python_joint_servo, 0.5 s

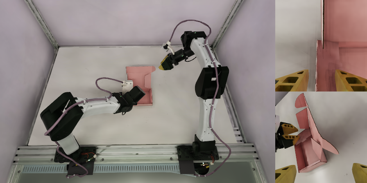R joints 4 133 128 -86 -53 -54, 437 -143 171, -8 79 -60, 81 -30 -50, 69. L joints -53 101 57 -17 -34 -45, 308 47 64, 69 2 -73, 1 -100 -1, 31. Camera -112 -3 852, 49 -1 -87, -1 -100 0
right.servo_j([0.065, 2.327, 2.229, -1.508, -0.920, -0.950])
right.gripper.move(0.069)
left.servo_j([-0.929, 1.761, 0.989, -0.294, -0.597, -0.785])
left.gripper.move(0.031)

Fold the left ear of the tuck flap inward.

right.servo_j([0.066, 2.319, 2.220, -1.499, -0.915, -0.944])
left.servo_j([-0.936, 1.814, 0.967, -0.222, -0.600, -0.790])
left.gripper.move(0.027)
